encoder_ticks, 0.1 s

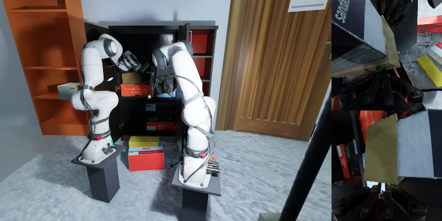R joints 73 26 -44 -120 21 204 -79, 693 49 674, 89 24 -39, 40 -2 92, 15. L joints 30 16 -30 -100 -33 128 127, 705 232 677, 31 -54 -78, -88 16 -45, 1. Camera -730 -333 921, 91 26 -33, 27 -96 1
2875,2349,1546,682,2282,4365,1153,15,2395,2224,1711,913,1669,3501,3494,1

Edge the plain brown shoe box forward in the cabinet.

2883,2305,1577,654,2250,4386,1166,15,2397,2203,1697,901,1655,3456,3503,0
